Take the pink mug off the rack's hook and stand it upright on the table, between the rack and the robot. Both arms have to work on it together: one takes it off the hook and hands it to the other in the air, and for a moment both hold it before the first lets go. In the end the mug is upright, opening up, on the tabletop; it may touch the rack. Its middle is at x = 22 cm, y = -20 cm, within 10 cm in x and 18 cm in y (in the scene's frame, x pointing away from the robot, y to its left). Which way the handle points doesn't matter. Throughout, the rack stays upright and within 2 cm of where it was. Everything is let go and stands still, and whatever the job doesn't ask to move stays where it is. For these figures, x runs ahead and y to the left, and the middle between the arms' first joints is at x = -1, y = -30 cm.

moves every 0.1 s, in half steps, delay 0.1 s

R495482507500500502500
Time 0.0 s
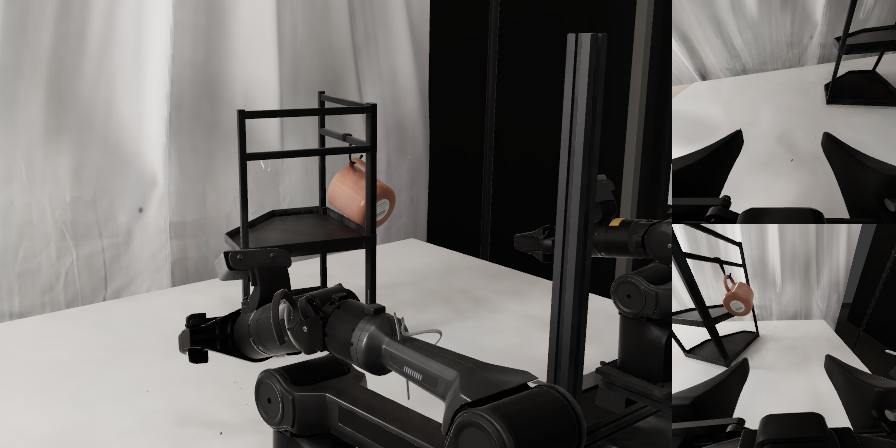C514 R580588580437517576577502563100 L466592494447541574584513553100

R490466515497502506500
R474436527497500510500
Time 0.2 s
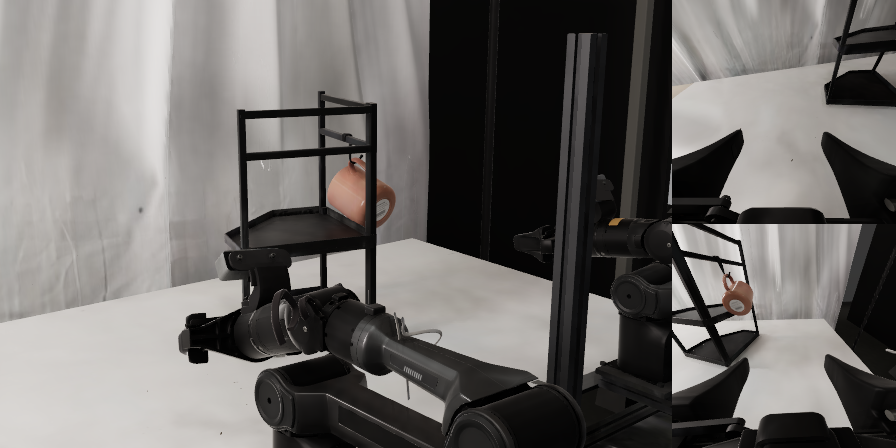C514 R580588580437518576577503563100 L466592494447541574584513553100

R460414537498500514500
R435408545496494516500
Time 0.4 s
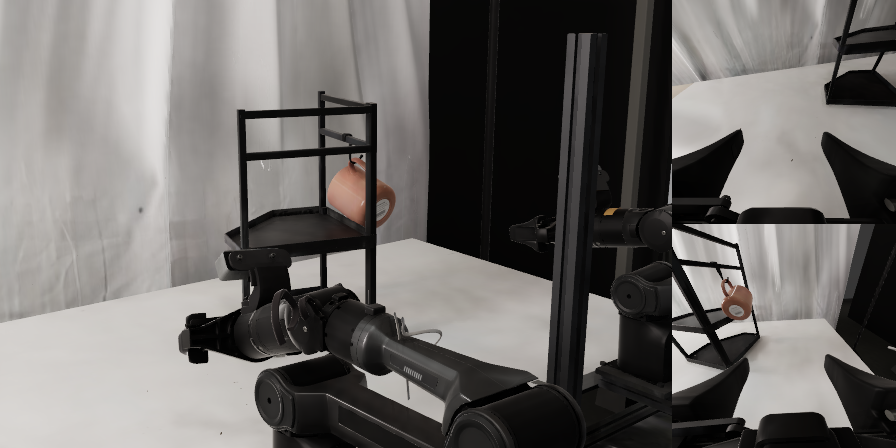C514 R578583582438519576578506563100 L466592494447541574584513553100

R414410550493488517500
R407430543491484517500
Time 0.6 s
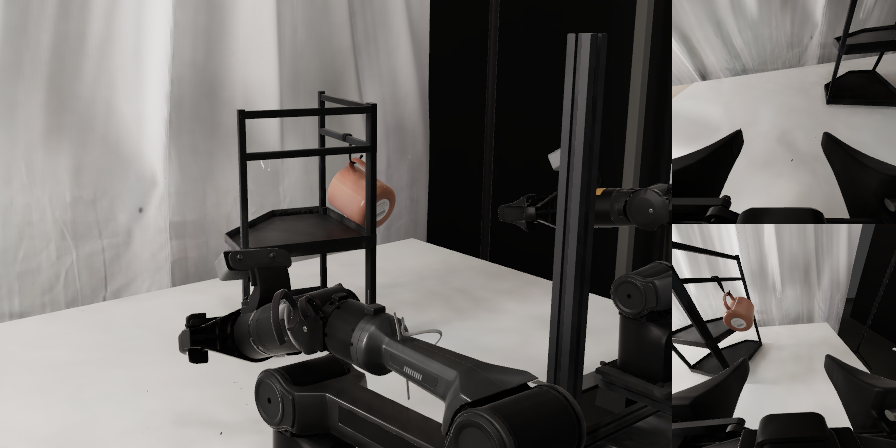C514 R573577586436519575577509564100 L466592494447541574584513553100

R410448536490484517500
R413462530488482514500
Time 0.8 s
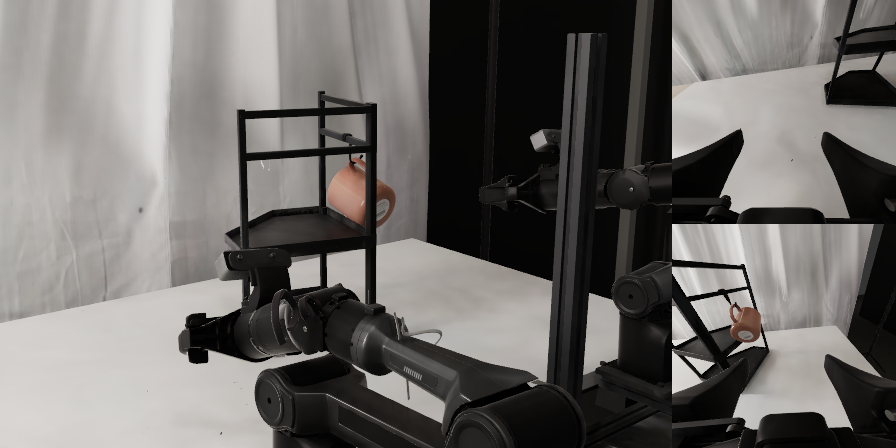C514 R565571589432518571574515566100 L466592494447541574584513553100

R441474520493486509500
R439482515493484507500
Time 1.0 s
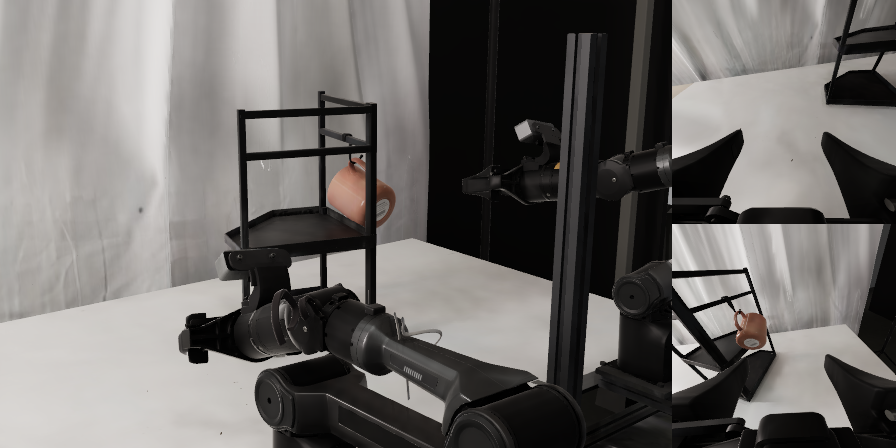C514 R559569592430519568571520568100 L466592494447541574584513553100

R429492514489480506500
R421494517487478508500
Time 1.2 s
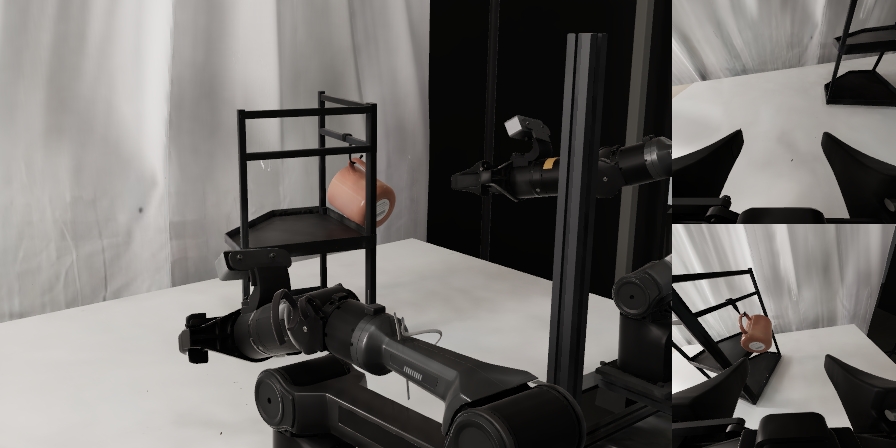C514 R554569593427520565568523570100 L466592494447541574584513553100

R415500512485478508500
R420506509485478508500
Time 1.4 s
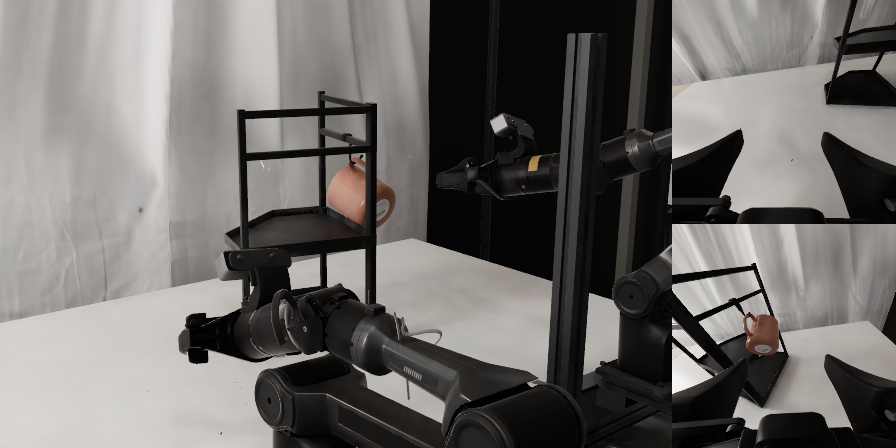C514 R547569594423521560563527572100 L466592494447541574584513553100

R434506507487482506500
R443510500487484504500
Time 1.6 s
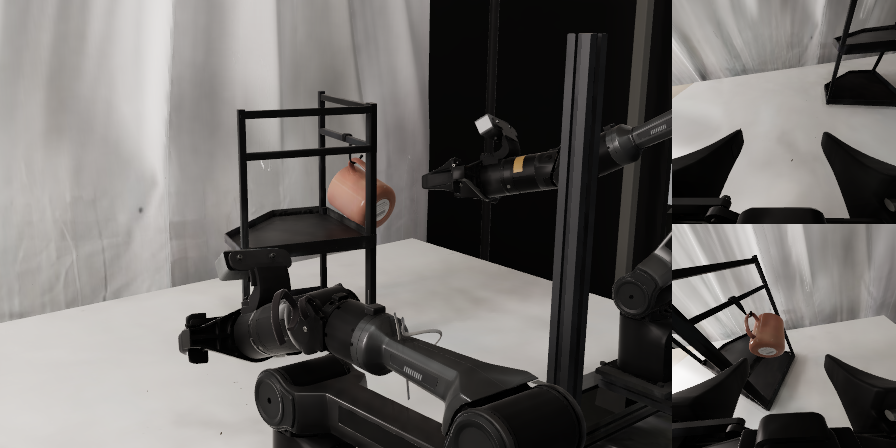C514 R542571596420524555560532573100 L466592494447541574584513553100

R452508499492486503500
R458508498492486503500
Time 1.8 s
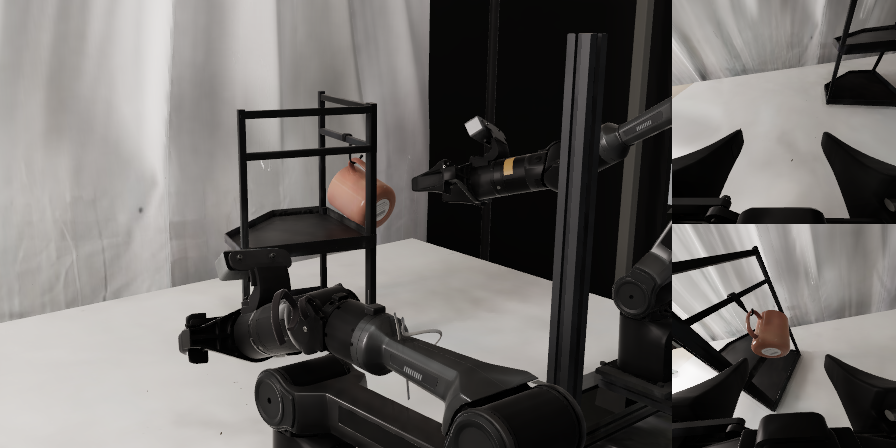C514 R538572596418525551557536574100 L466592494447541574584513553100

R468504497493488503500
R472502496495490503500
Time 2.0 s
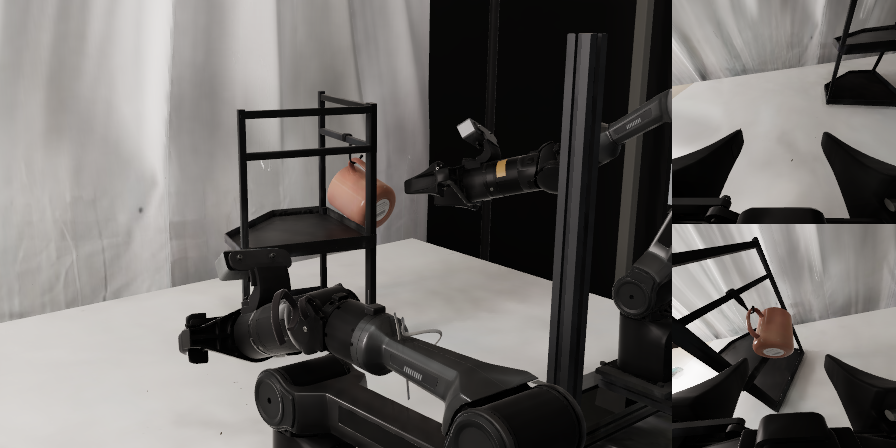C514 R535573596416526548555538575100 L466592494447541574584513553100

R474502496496492501500
R476504497496492501500
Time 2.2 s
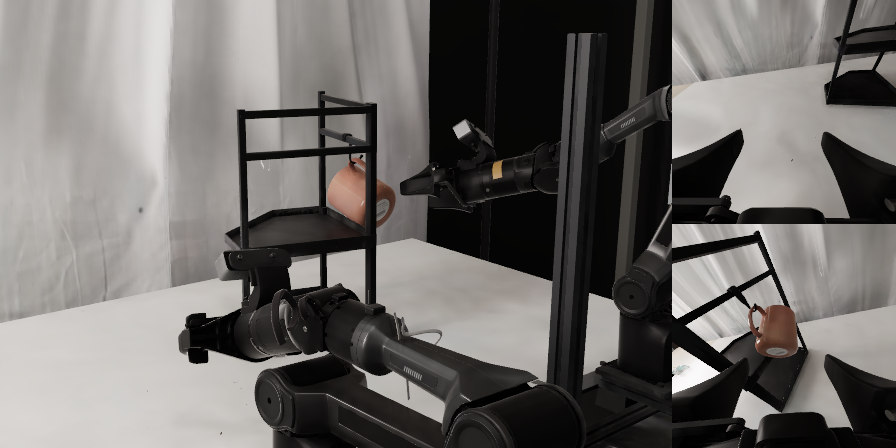C514 R533574595415527546553539575100 L466592494447541574584513553100

R478502497496492501500
R482500495498494502500
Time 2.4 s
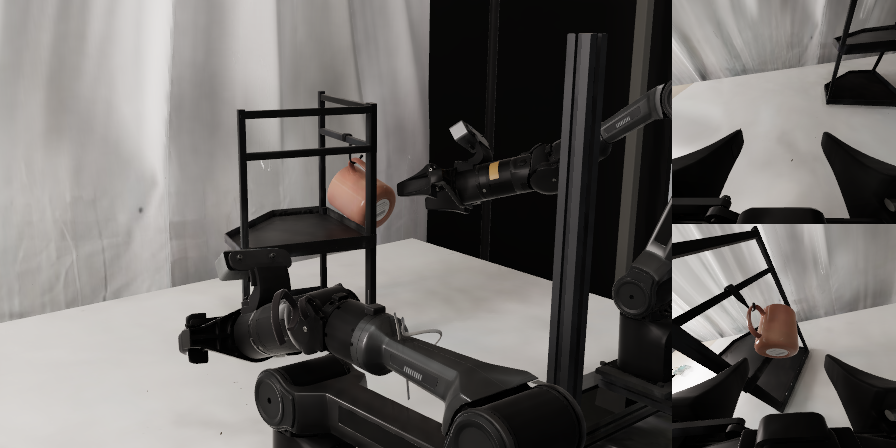C514 R532574596415528544552541575100 L466592494447541574584513553100

R482500495498494502500
R480502497498494502500
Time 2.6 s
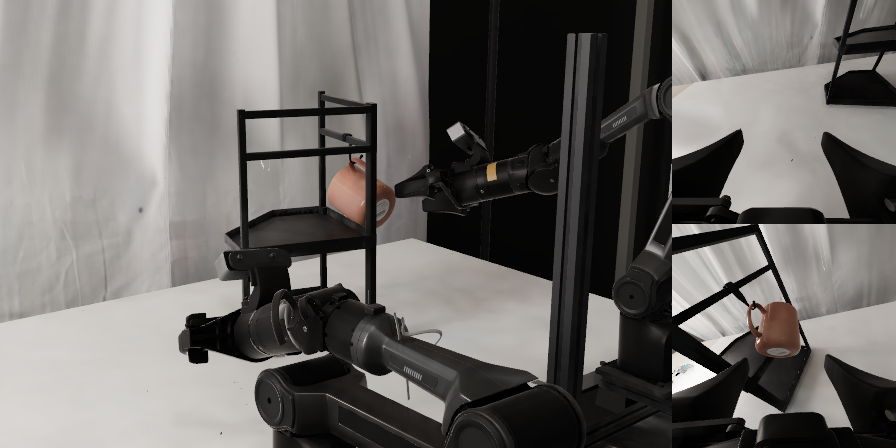C514 R531575595414528543551542575100 L466592494447541574584513553100

R484500498
R488496496
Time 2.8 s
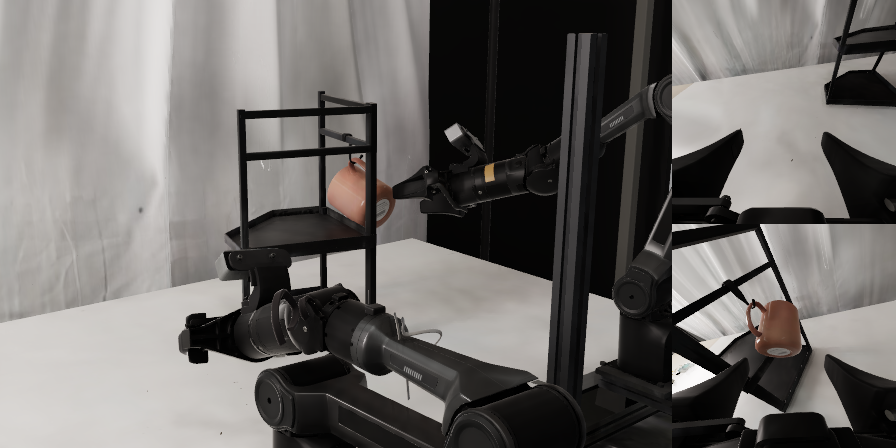C514 R530576596414529542551542575100 L466592494447541574584513553100

R493494495
R492494497
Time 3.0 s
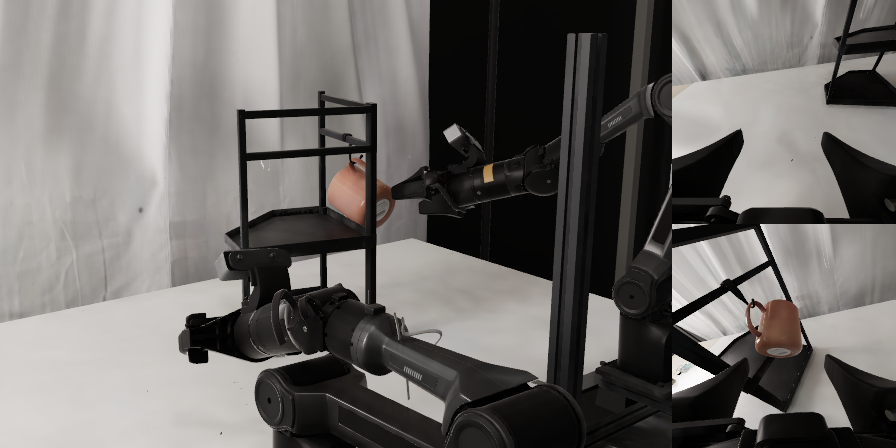C514 R529576596414529542551543575100 L466592494447541574584513553100

R492494497
R492494497
R492494497
R493494495
R493494495
R494494497
R494496497
R494494497
R494494497
R494496497
R473496504
R454496514504498501500
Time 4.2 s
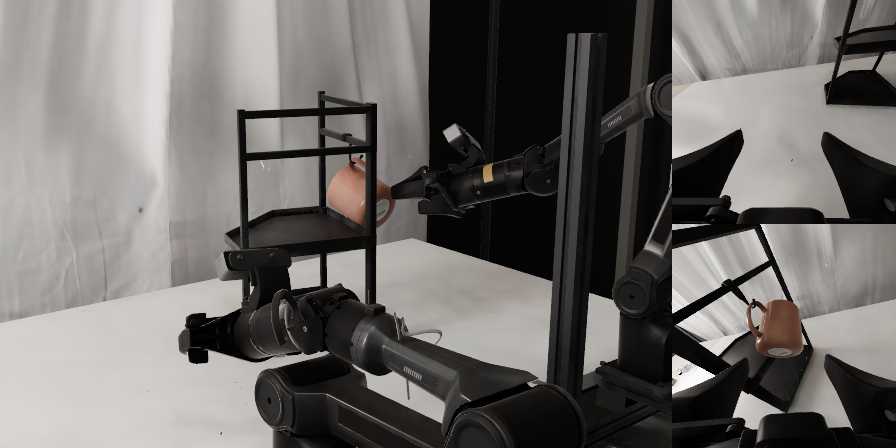C514 R529576595414529541550543575100 L466592494447541574584513553100

R436498523506498501500
R431504528
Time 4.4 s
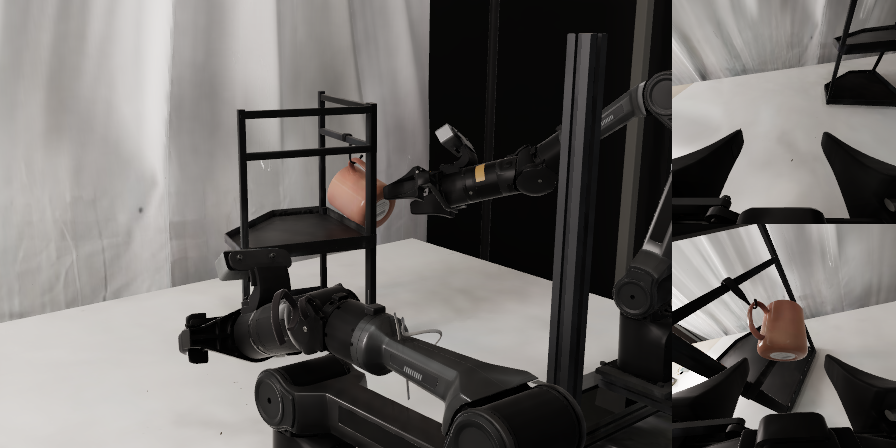C514 R525576596413528541549543576100 L466592494447541574584513553100

R437508527
R446510523
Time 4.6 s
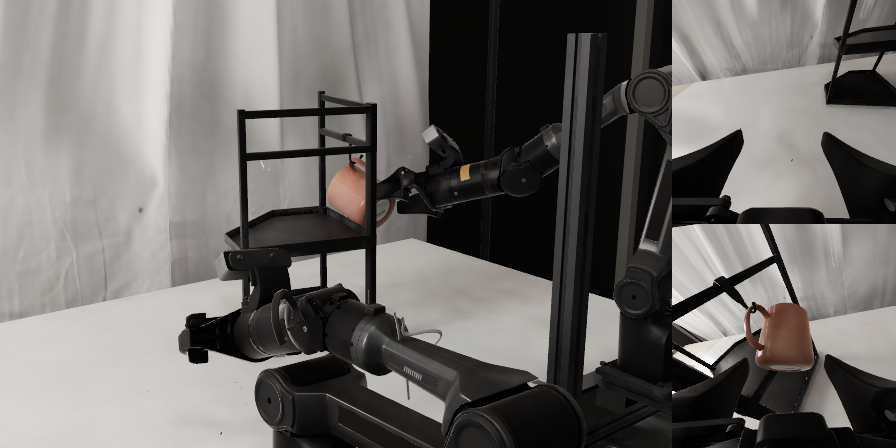C514 R519577599413528541549542576100 L466592494447541574584513553100

R463506517
R474504512
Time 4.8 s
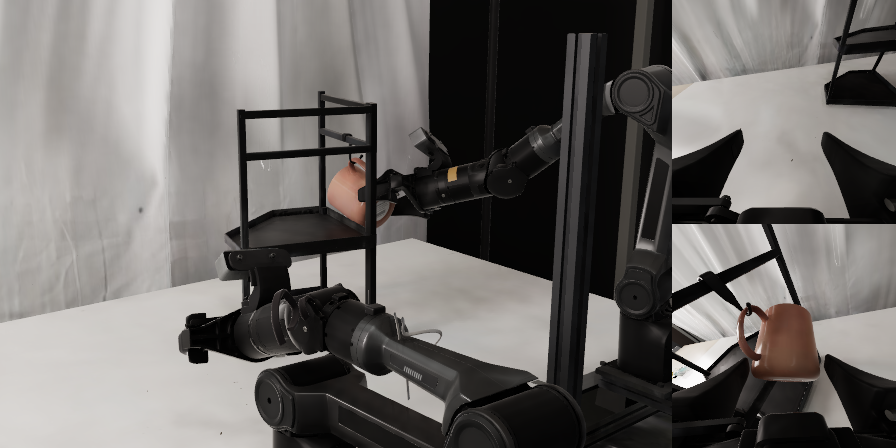C514 R515578601413528541549542576100 L466592494447541574584513553100

R483500506
R490498503
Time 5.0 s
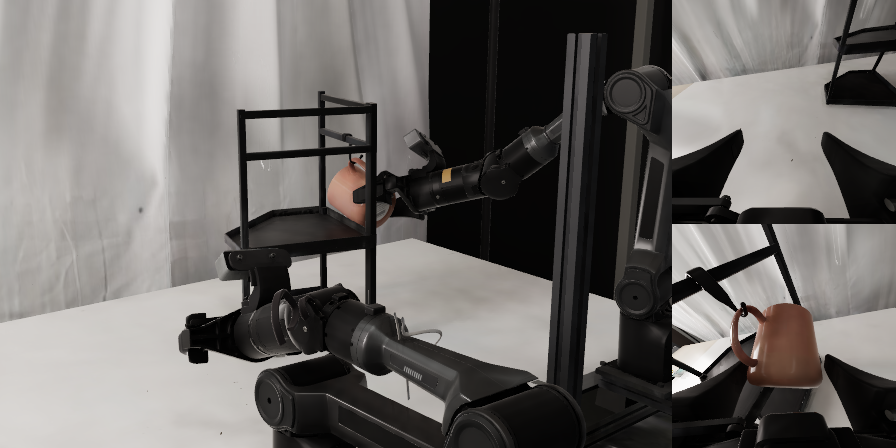C514 R514579602413528541550542576100 L466592494447541574584513553100

R494496501502498500466
R494496499502498500466
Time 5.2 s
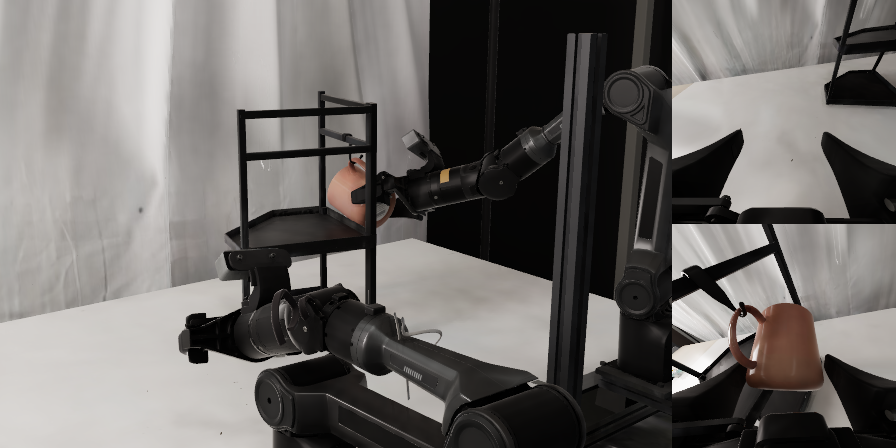C514 R513579602413528541550542576093 L466592494447541574584513553100

R494496499502500500480
R494496499502500500485
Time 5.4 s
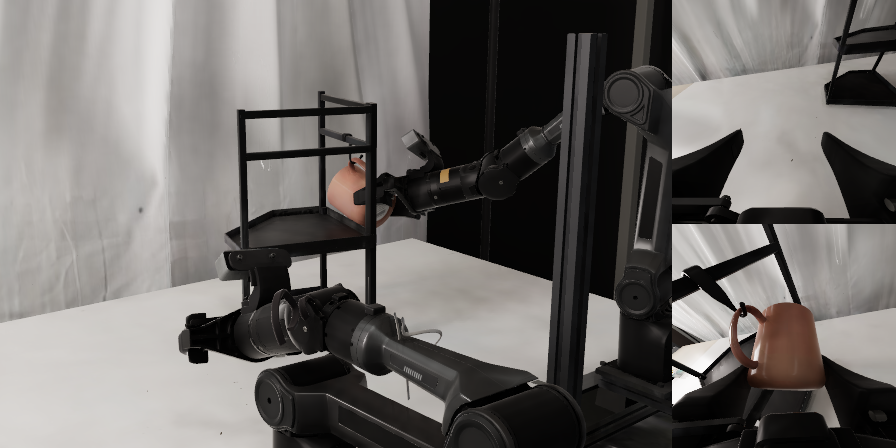C514 R513579602413528541550542576081 L466592494447541574584513553100

R496496499502498500485
R496496499502498500485
